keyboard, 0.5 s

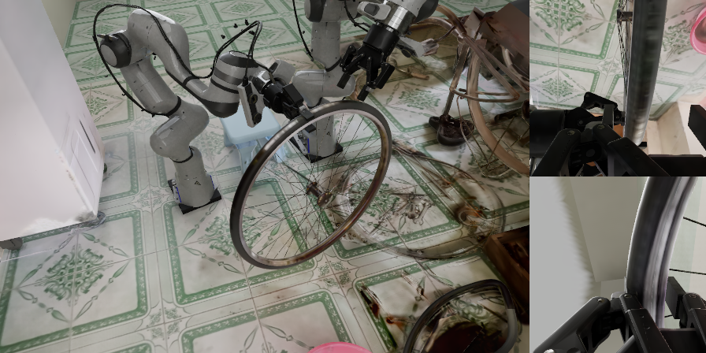R 77 559 792, 49 0 -87, 13 99 7, 34. L 188 523 863, -49 81 -31, 52 -1 -86, 73. Camera 1160, -4 68 73, 100 6 0

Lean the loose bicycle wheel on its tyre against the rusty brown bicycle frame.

R> x34 L> a12 f23 s8 x1
